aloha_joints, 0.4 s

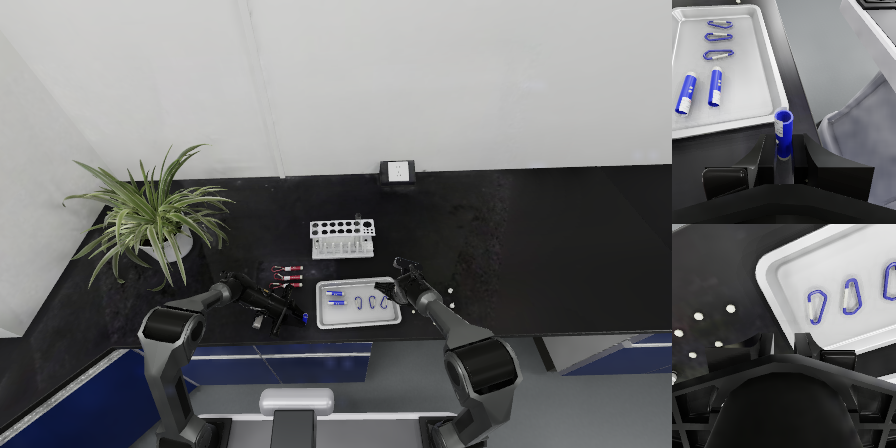R joints 16 100 -58 -10 38 42, 353 -226 64, 32 -4 -95, 32 94 7, 18. L joints -11 117 -62 -60 62 -52, 296 72 43, -17 -75 -64, -98 17 7, 12. Camera -56 -58 921, 63 2 -77, 0 -100 -3
[-0.185, 2.049, -1.077, -1.052, 1.083, -0.905, 0.14, 0.276, 1.738, -1.007, -0.174, 0.657, 0.731, 0.22]

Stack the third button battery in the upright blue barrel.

[-0.185, 2.049, -1.077, -1.052, 1.083, -0.905, 0.00, 0.198, 1.724, -0.926, -0.231, 0.581, 0.763, 0.23]
